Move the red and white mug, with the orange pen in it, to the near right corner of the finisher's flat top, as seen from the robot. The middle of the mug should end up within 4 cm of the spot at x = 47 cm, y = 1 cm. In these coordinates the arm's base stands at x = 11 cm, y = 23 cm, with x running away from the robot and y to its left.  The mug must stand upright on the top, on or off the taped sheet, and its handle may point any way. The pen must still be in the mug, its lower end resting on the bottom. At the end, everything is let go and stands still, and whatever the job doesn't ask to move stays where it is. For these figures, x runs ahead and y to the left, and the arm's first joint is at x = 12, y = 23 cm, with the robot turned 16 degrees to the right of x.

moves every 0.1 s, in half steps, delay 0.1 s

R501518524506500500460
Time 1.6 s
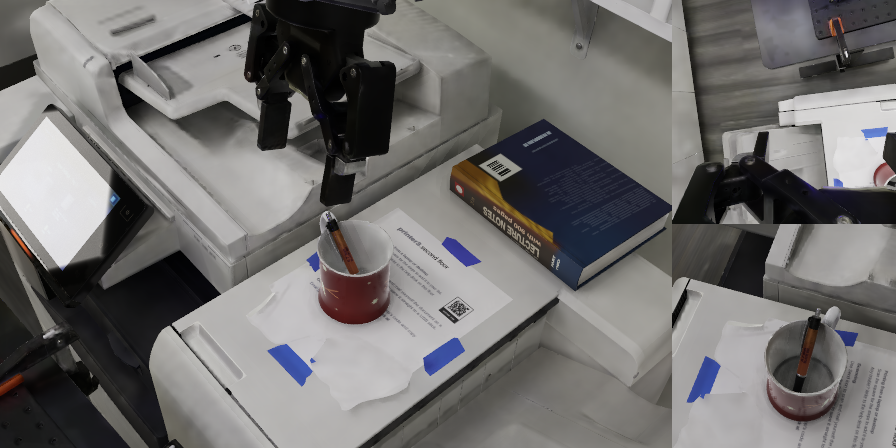C546 R494604359486595470448519584087e397521327

R503538548510500497460
R504556568514500497460
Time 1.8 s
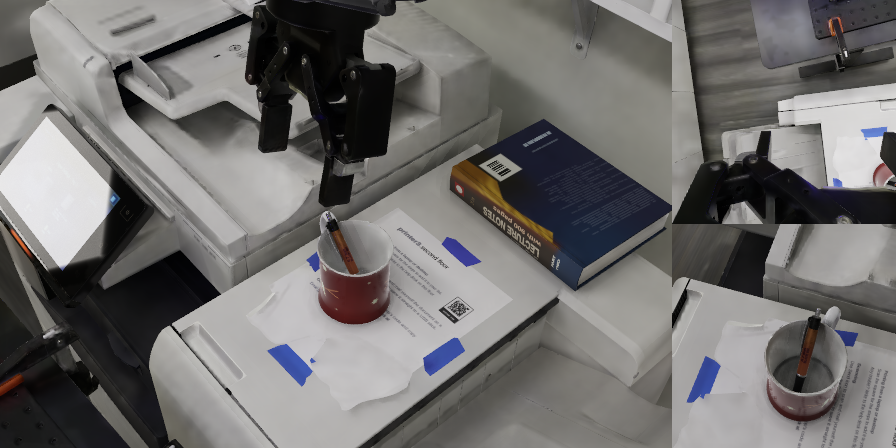C546 R494606360487595472448517584074e398521327

R505566580514502497465
R505568580512502497475
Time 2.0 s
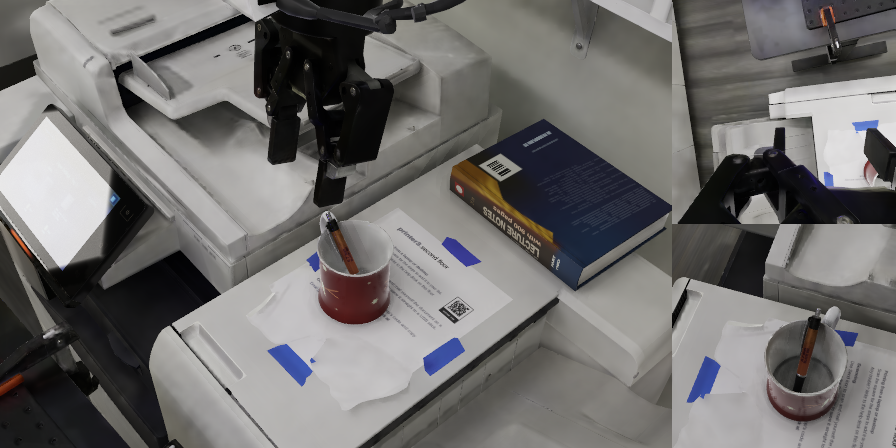C546 R494609364487596475447515584059e399521327

R507568580512504497485
R511568579512504497495
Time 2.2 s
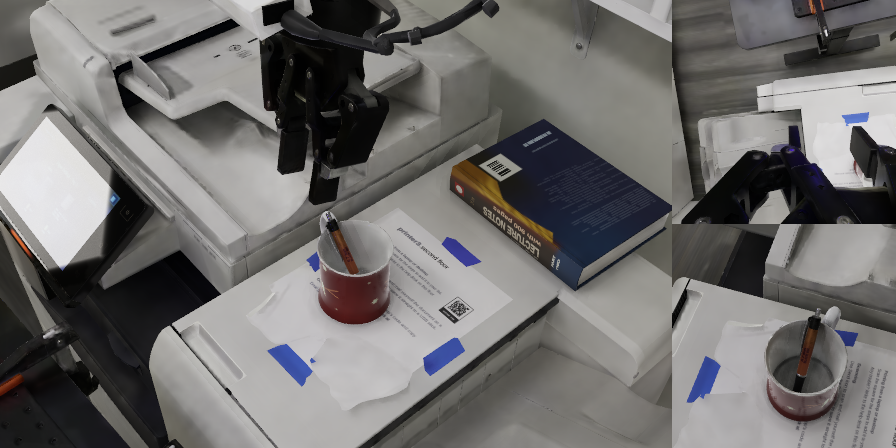C546 R495614370488597477447513584042e401520329

R511566578512504497500
R515568577512504497500
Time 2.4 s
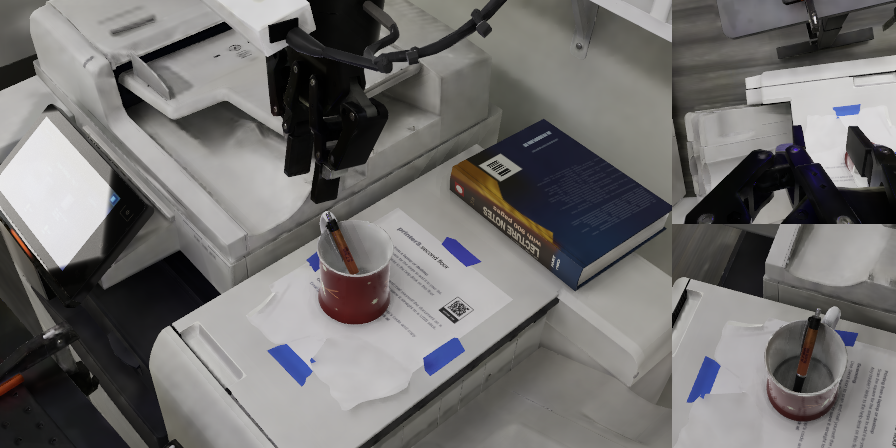C546 R495619375488597480447511584039e403520331

R517568577512504497500
R516568573512504497500
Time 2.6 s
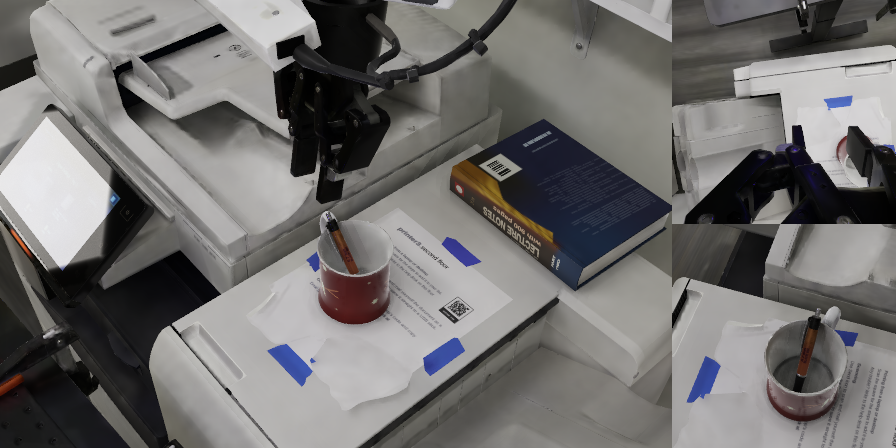C546 R496624381489598483448509585039e406520333

R518570573512504497500
R520572573514504497500
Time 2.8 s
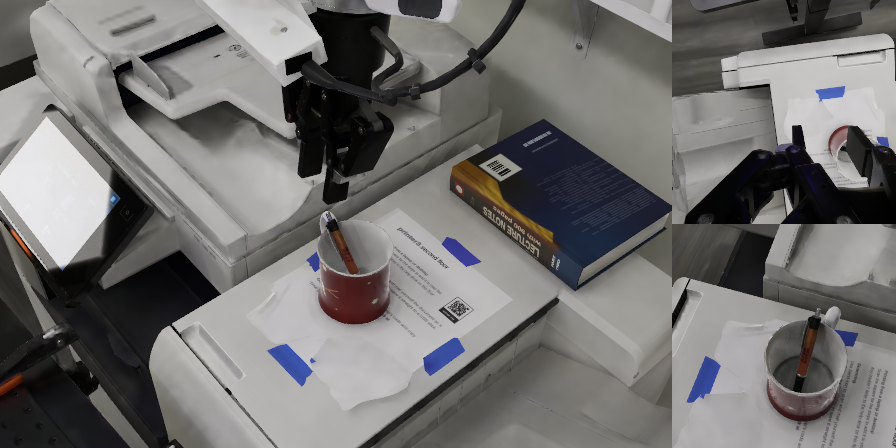C546 R498629386489598486448506585039e410520336

R522572571514504497500
R524572569512504497500
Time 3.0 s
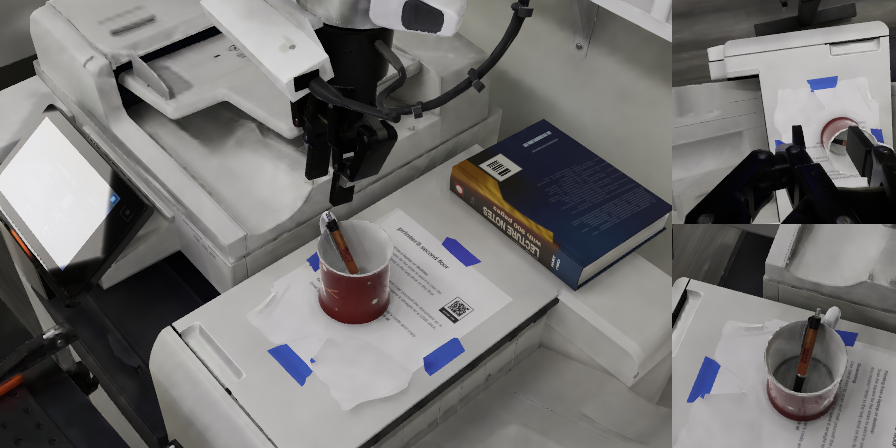C546 R499634390490599489448504585039e413521338

R526574567512504497500
R528572566512502497500
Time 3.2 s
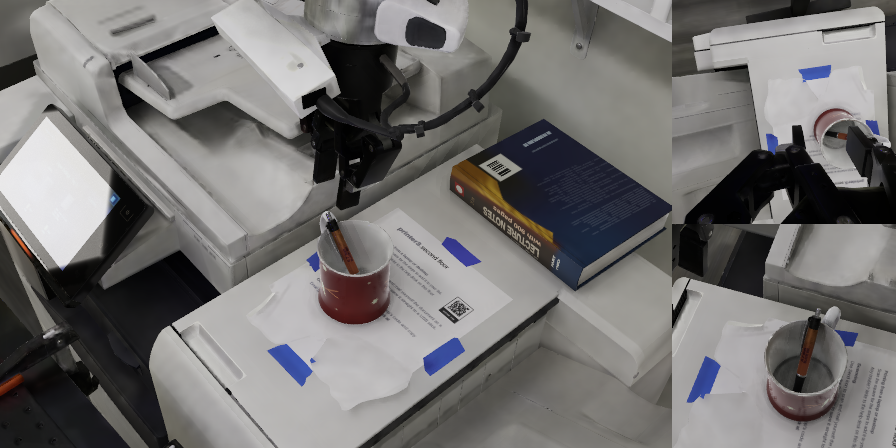C546 R501640395491599492448502586039e417521341

R532574566512502499500
R536574566512502499500
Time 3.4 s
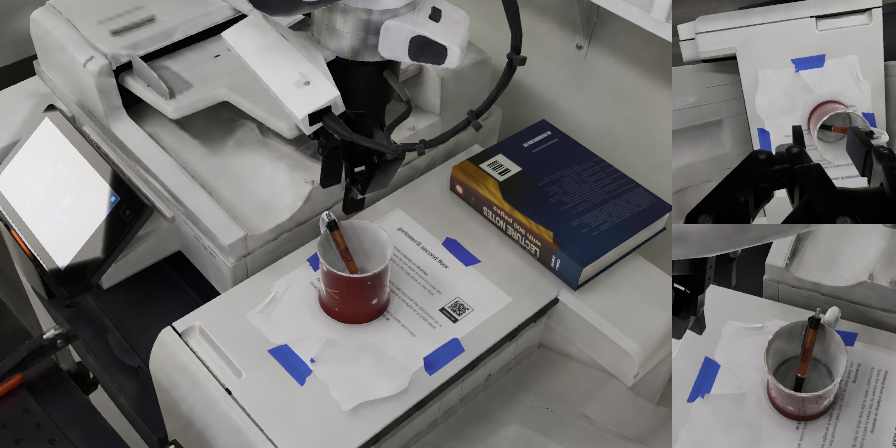C546 R502645399491599495449500586039e420522344

R540572566514500499500
R546572565514498497500
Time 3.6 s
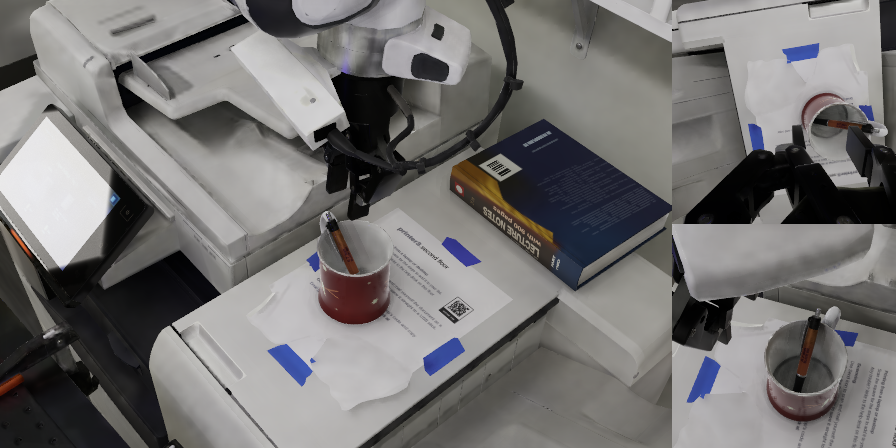C546 R504651403492600498450498587039e424523348

R548574563514498497500
R548570559512498499500
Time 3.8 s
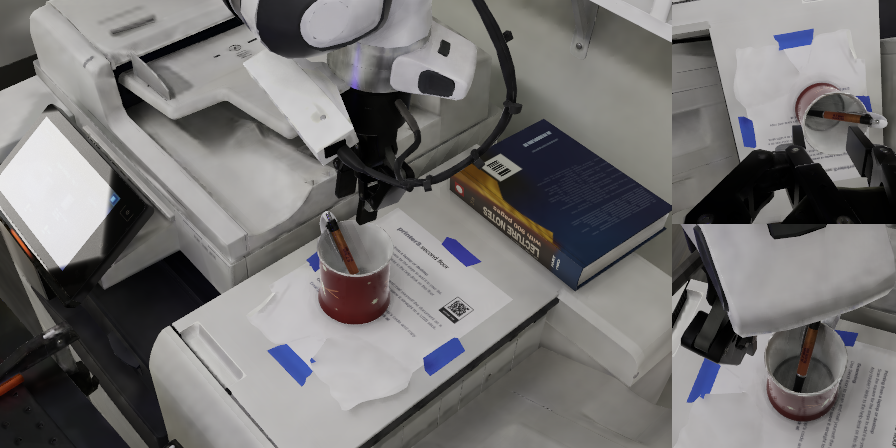C546 R506656407492600501451495587039e428525351

R539552548510496499500
R539544542508496500500
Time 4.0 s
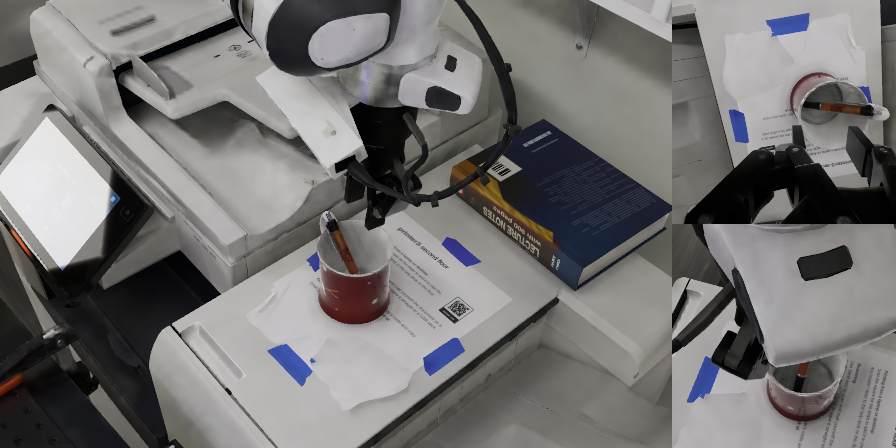C546 R509662410493600503451493587039e432527355

R536536538508498500500
R532532534508498500500
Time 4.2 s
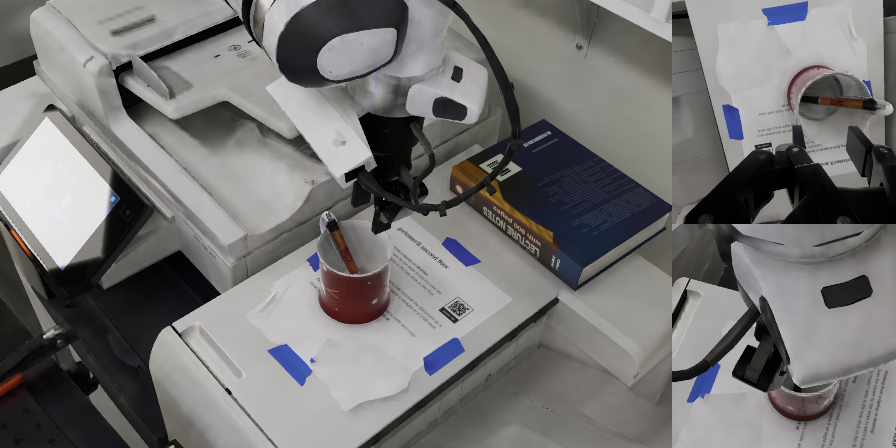C546 R511665412493600504450492586039e435529357

R530528530508498500500
R528526526508498498500
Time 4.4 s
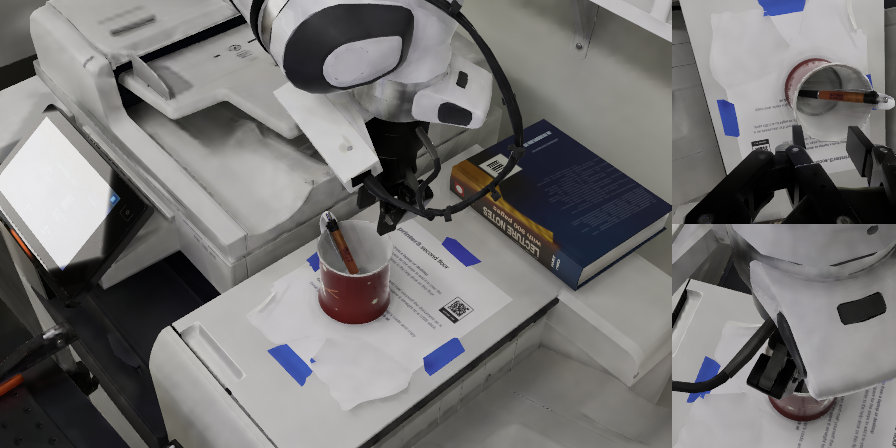C546 R512667414493600506451492586039e437531359

R525522523508498498500
R523518521508498500500
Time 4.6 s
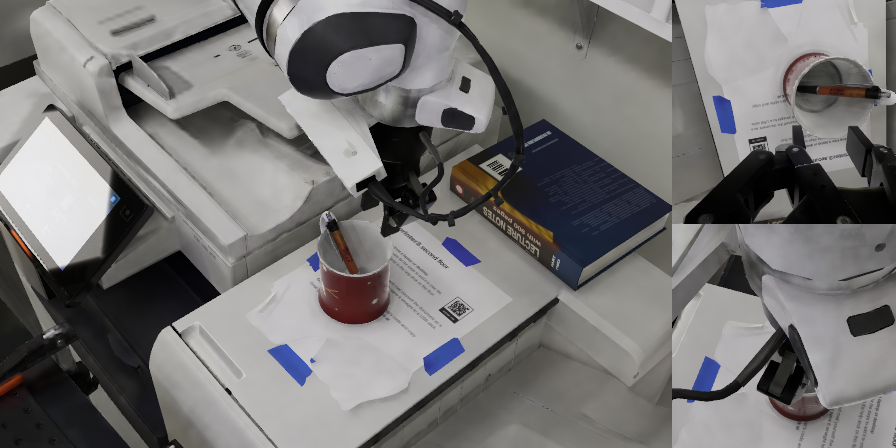C546 R513669415493600507451491586039e439532360

R521516519506498500500
R521514519506498500500
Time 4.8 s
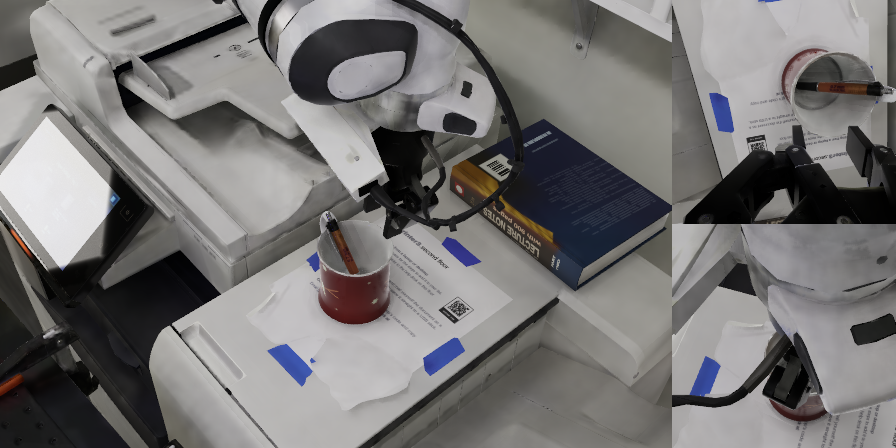C546 R514671416493600507451490586039e440533361

R521514519506498500500
R517510517506496500500
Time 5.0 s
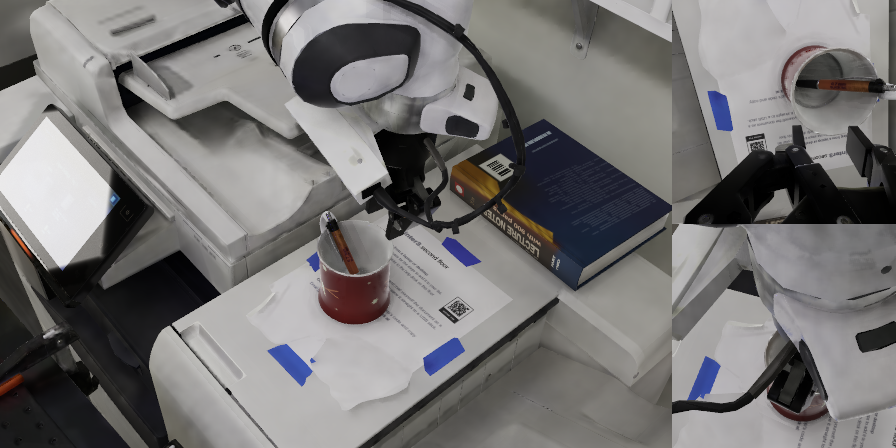C546 R515672417493599508451490586039e441534362

R515506513506496500500
R515502511
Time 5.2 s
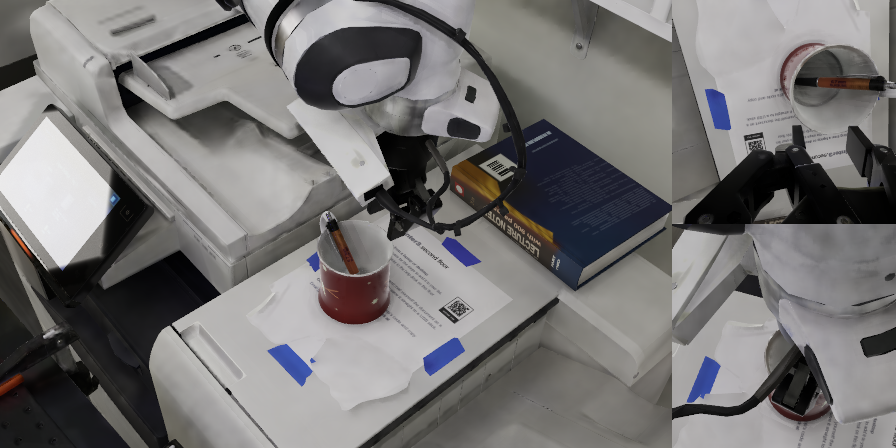C546 R515673417493599508450490586039e441534362

R513500509
R513500509
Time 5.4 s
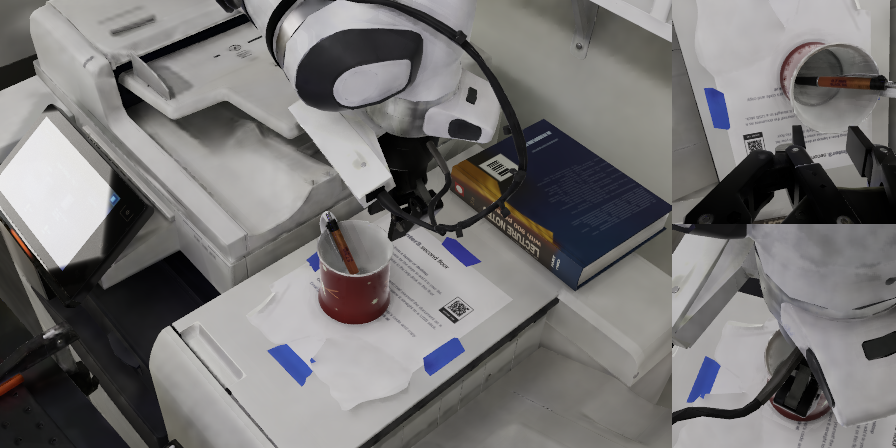C546 R515673417493599508450489586039e442534362

R511500509
R510500507
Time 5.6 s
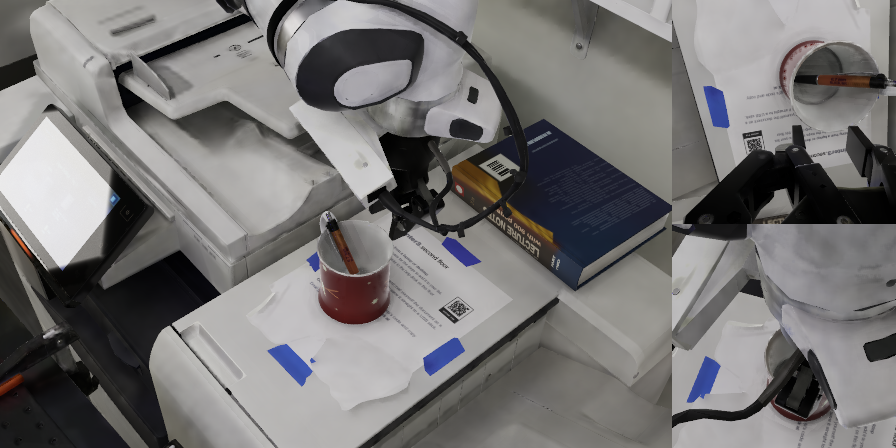C546 R516673418493599509450489586039e442534362

R506500506
R504500504
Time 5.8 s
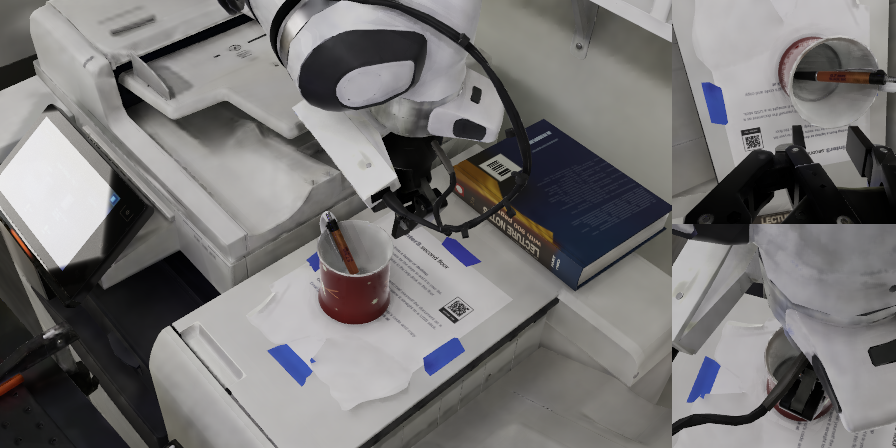C546 R517673418493599510449488585039e442535362

R500500502
hold
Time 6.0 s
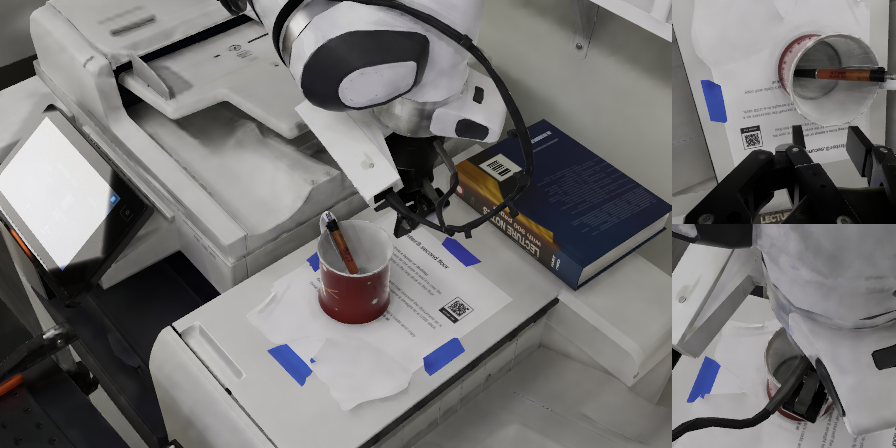C546 R517673419493599510449488585039e443535362

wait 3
R489506479
R480510461
R471530450
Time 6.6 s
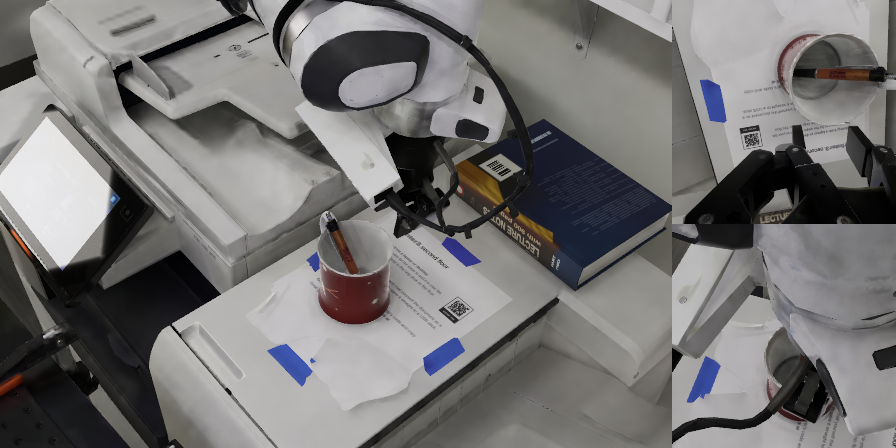C546 R517673418493599511449487585039e443535362

R463546444
R463562456
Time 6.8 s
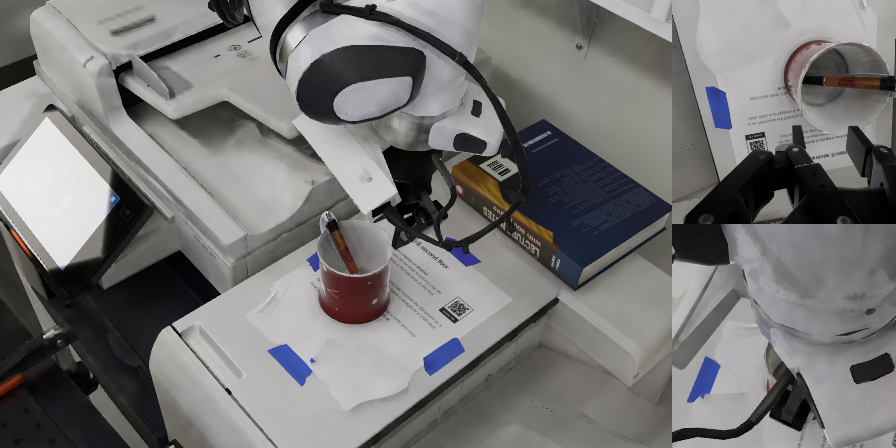C546 R516676415493599511449487585039e443535362

R468574472498502498500
R475576485
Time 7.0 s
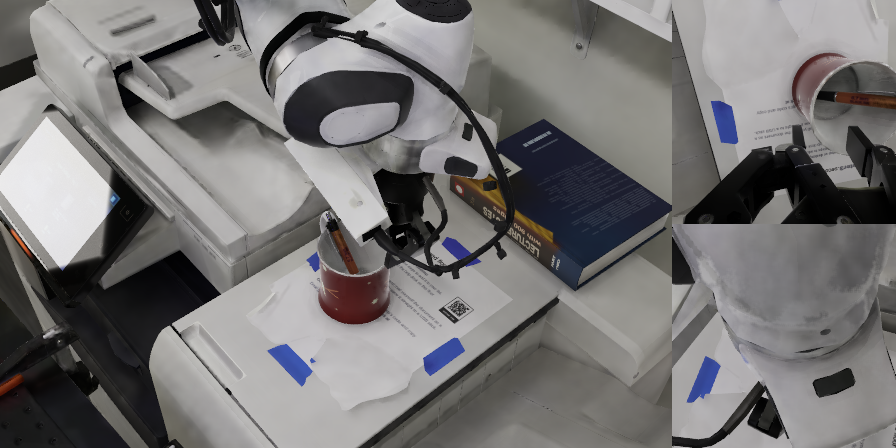C546 R514680412494599511449488585039e444536362

R482576495
R486560499
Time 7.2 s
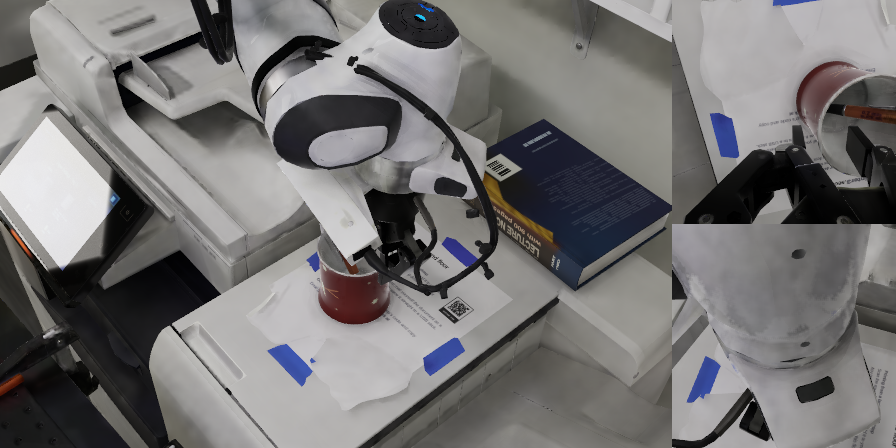C546 R512686411494599510450488586039e446538364

R492544498
R496524500
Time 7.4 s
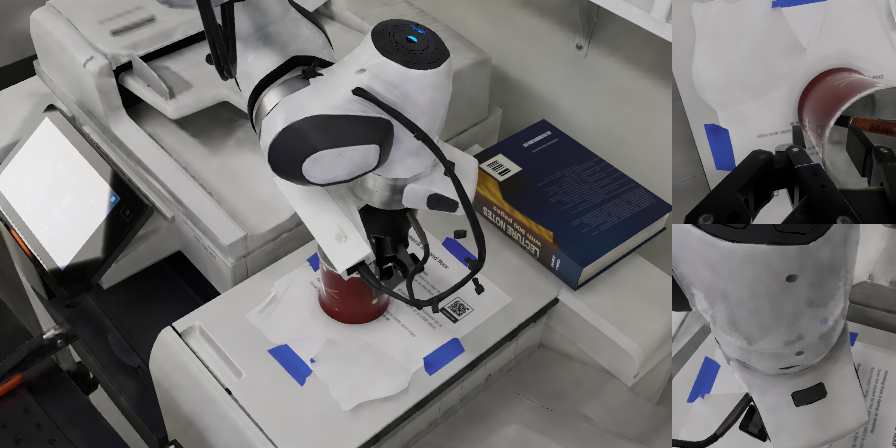C546 R511691411494599510450489586039e448540365

R500508500
hold
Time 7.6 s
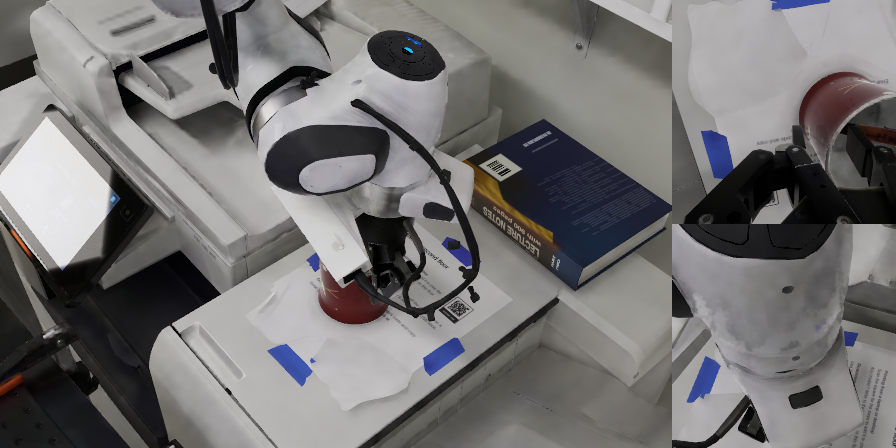C546 R511693411494599509450489586039e449541366

hold
hold
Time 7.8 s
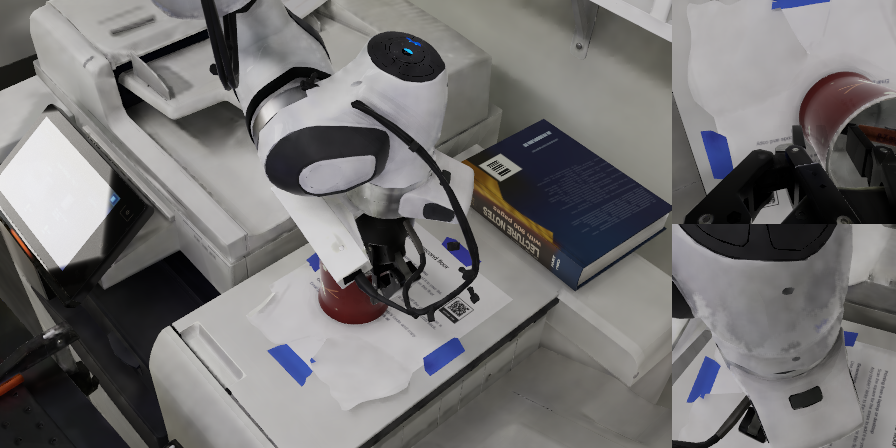C546 R511693411494599510450489586039e449541366

hold
R500498500500498500461
R500498500500500500461
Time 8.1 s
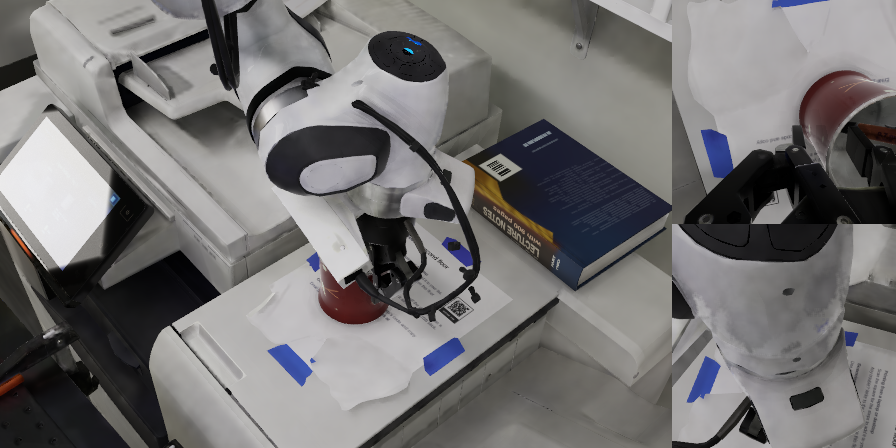C546 R511693411494599510450489586037e450541366

R500498500500500500464
R498498498500500502474
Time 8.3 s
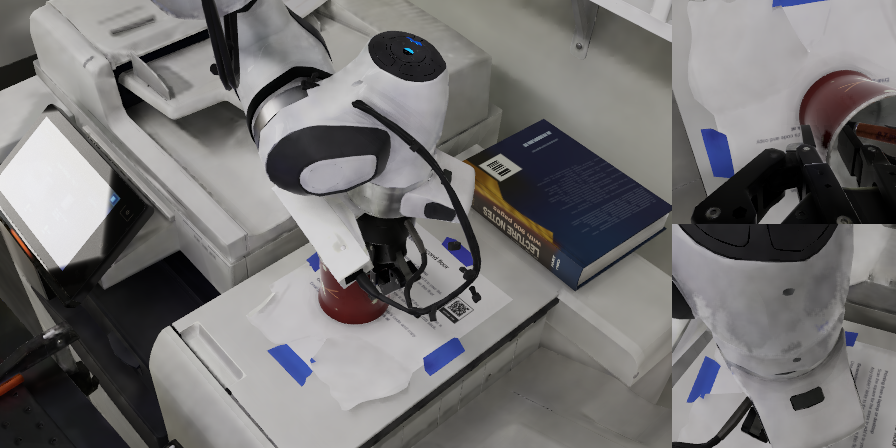C546 R511693411494599510450489586021e450541366

R498500498500500502484
R498500500500500502494
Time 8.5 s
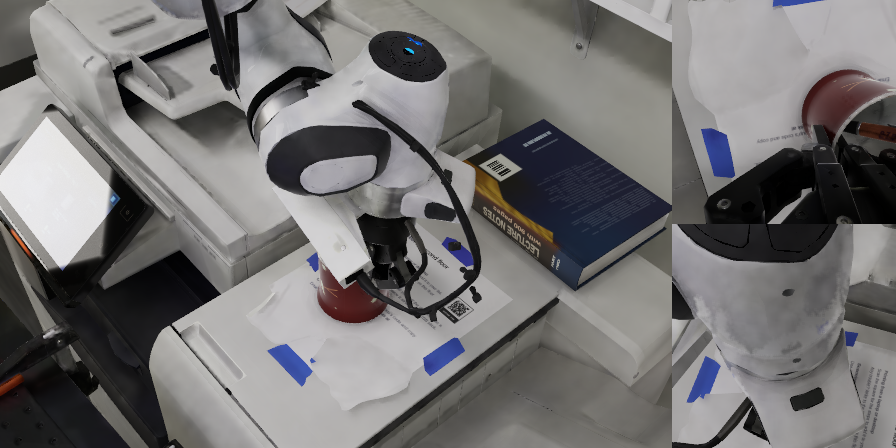C546 R511693411494599510450489586006e450541366

R498500500500500502494
R498500500500500500494
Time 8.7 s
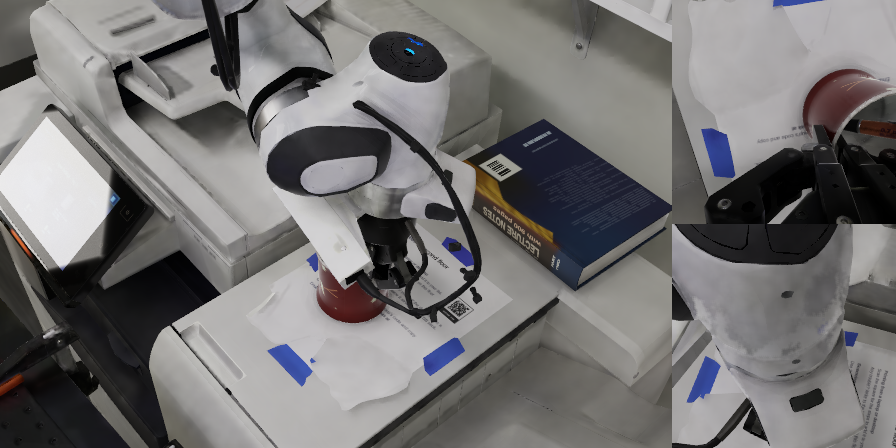C546 R511693411494599510450489586006e450541366

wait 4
R498462500
R498426500
R496426500
